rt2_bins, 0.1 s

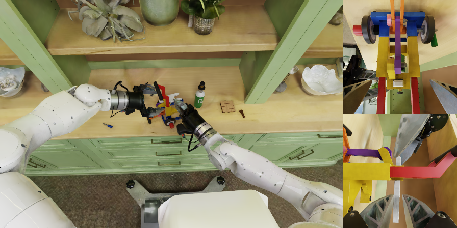R 534 7 135, 83 56 -2, 0 2 100, 16. L 542 86 139, 27 -83 -49, 95 31 1, 86. Camera 85 53 809, 50 -2 -87, -5 -100 0

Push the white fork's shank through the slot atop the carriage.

0 128 128 128 128 128 128 211 128 129 128 128 128 128 0
